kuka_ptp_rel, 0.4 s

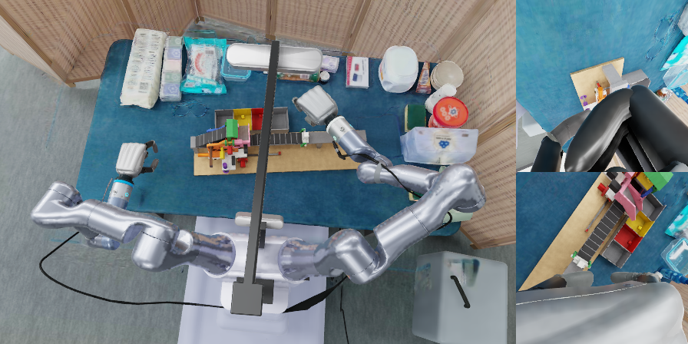R joints 53 -45 29 -121 -43 34 -46, 430 -104 291, 6 28 -96, 69 68 24, 21, tips -11 100 116, -23 126 133, -28 81 85, -45 82 78, -63 85 73. L joints -17 -64 21 -104 80 100 4, 294 355 173, 37 -53 -76, 92 9 38, 19, tips -5 94 117, 14 117 145, 16 84 79, 34 89 74, 51 87 66. Camera -70 -10 1304, 29 3 -96, 9 -100 0

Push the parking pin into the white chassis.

R: PTP_REL {A1 1.34, A2 -1.08, A3 -0.14, A4 1.03, A5 3.48, A6 -0.07, A7 1.21}
R: GRIP(13.1)
L: PTP_REL {A1 -0.80, A2 0.73, A3 -0.23, A4 -0.87, A5 -1.49, A6 -2.16, A7 -3.83}
L: GRIP(13.6)
